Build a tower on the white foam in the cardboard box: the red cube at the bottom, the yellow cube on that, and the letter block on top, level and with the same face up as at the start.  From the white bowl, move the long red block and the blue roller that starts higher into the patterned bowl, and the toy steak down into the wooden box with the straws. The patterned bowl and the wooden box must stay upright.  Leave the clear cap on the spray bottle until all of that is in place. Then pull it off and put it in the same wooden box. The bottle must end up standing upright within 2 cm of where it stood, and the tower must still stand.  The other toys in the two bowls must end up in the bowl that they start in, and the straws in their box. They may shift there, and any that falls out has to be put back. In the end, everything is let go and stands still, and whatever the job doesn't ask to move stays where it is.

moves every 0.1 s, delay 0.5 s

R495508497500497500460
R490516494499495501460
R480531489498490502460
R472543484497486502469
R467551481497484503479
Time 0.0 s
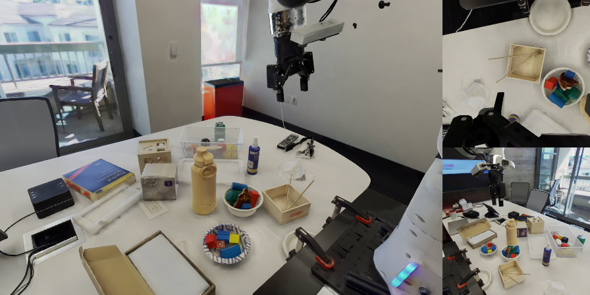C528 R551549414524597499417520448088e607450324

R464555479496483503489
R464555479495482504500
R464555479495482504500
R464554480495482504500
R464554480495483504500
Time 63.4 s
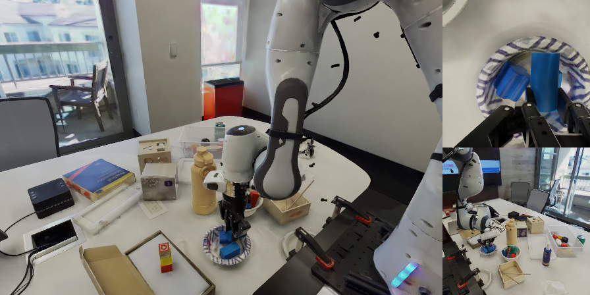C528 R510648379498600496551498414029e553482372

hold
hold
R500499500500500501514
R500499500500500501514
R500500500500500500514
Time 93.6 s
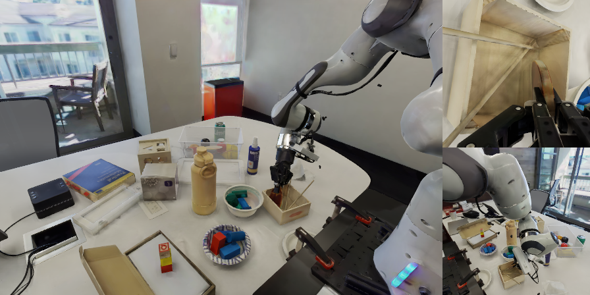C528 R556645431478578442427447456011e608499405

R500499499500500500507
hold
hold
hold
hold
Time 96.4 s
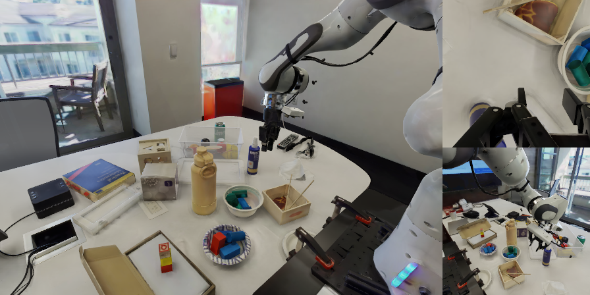C528 R545612470495597478441479422046e597483396

R500519521505497499500
R501526516502498499500
R502523512
R501517511
R501510511
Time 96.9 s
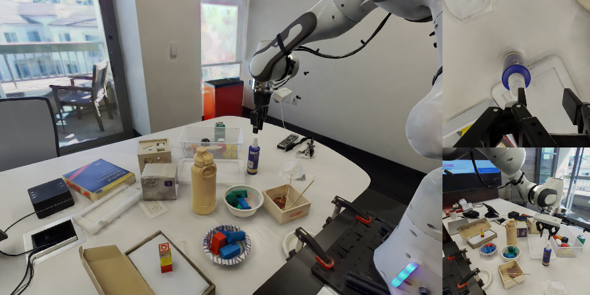C528 R540604483500600498450498413046e593481394

R501506511
R502505510
R502506510
R502506508
R501505505
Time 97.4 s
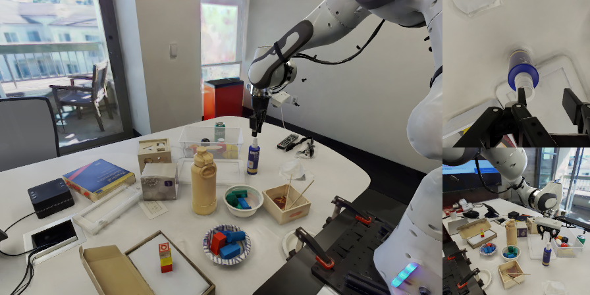C528 R540609485500600499452499413046e592484396

R500503503
hold
hold
R501498499
R501499498
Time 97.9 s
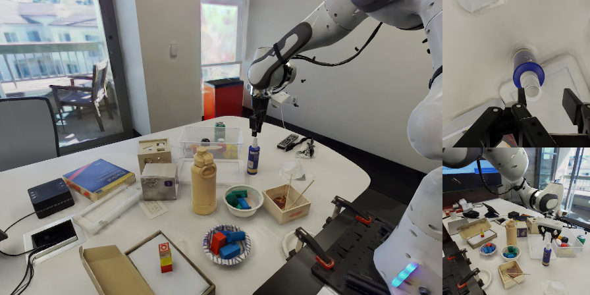C528 R540610487501600500451500413046e591485397

R502499498
R502499498
R501499498
R501499498
R501499498
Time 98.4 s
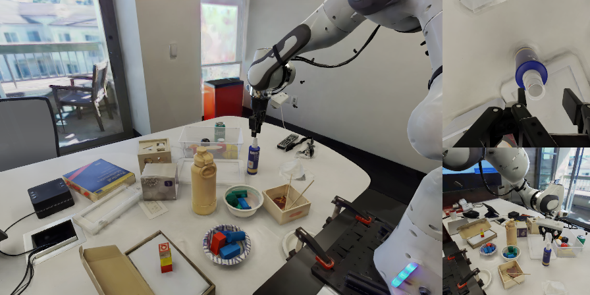C528 R540611488500600500451500413046e591487398

R501499498
R500505502
R499510507
R499516507
R498521507
R497523506
R496523505
R496517506
R496511506
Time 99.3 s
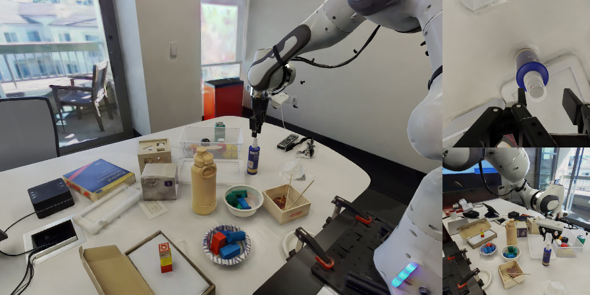C528 R540612488501600499452500412046e591487398

R497506506
R497503507503500501500
R497502507
R497502506
R497503505
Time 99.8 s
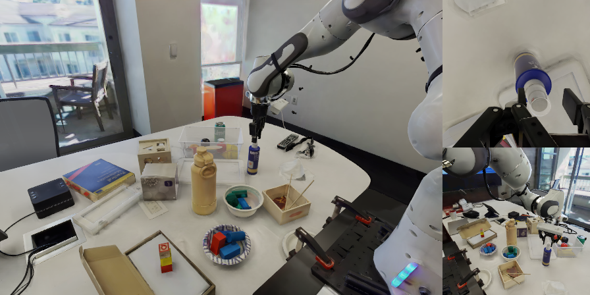C528 R541618487501600498452498412046e590491400

R497503503
R498503502
R499502501
hold
hold
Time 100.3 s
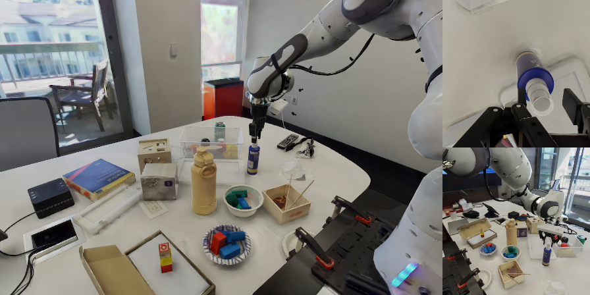C528 R540618489501600499452500412046e590491400

hold
hold
R500499500500501500460
R500499500500501500460
R500499500500501500460
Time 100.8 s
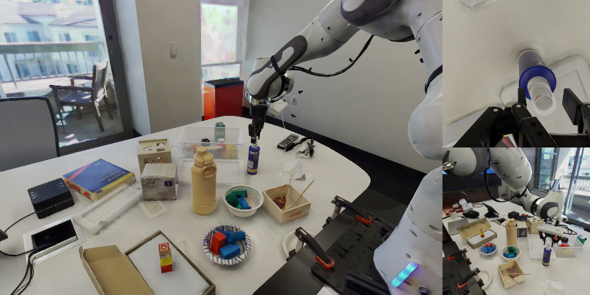C528 R540619489500600500453500412046e590492401

R500499500500501500467
R500499500500500500475
R500499500500500500475
R500499500500500500475
hold
hold
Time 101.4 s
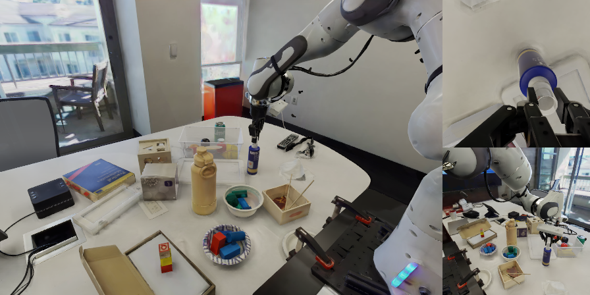C528 R540619489500600500452500412025e590491400

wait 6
R501495498
R501489496
R501480496
R501472496
R501468494
R502467491
R501477490497500500490
R501487489496500501490
R501495488496500501490
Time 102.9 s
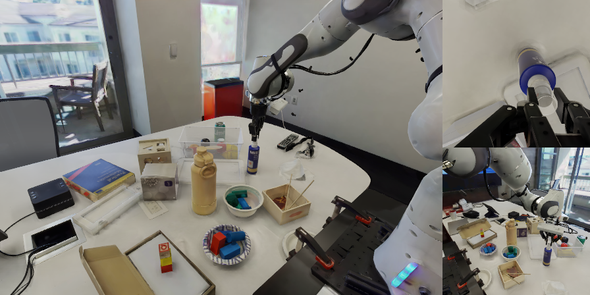C528 R540616491500600502452502412025e590490400

R501500488495501502490
R501500488496501502490
R500500488496501502490
R500500488496501502490
R500499489496500502490
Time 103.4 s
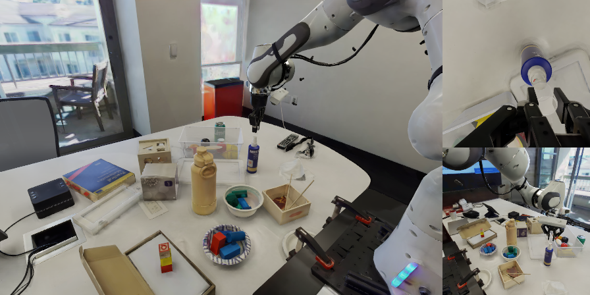C528 R540608492502600504452504412025e590486397

R501498492497500501490
R501498496
R501498498
hold
hold
